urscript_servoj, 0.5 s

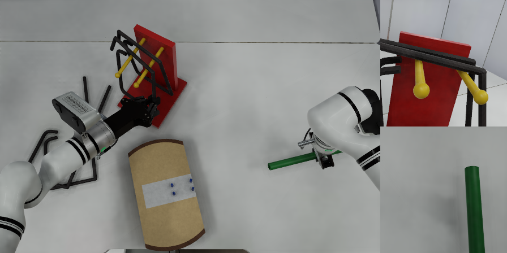R joints 42 97 -111 -63 -145 -89 284, 378 -319 62, 6 -24 -97, -97 -24 0, 18. L joints -20 -116 96 54 68 37 -92, 487 76 139, 67 -66 -33, -62 -75 22, 8. Camera 156 -1 864, 34 -1 -94, 0 -100 1
servoj([0.7344, 1.7009, -1.9389, -1.0961, -2.5256, -1.5523, 4.9652]) # right
rq_move(183) # right
servoj([-0.3425, -2.0277, 1.6742, 0.9388, 1.1903, 0.6420, -1.6057]) # left
rq_move(221) # left

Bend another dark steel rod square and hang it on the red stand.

rq_move(255) # right
servoj([-0.3597, -2.0446, 1.6491, 0.9076, 1.1686, 0.6518, -1.5715]) # left
rq_move(255) # left
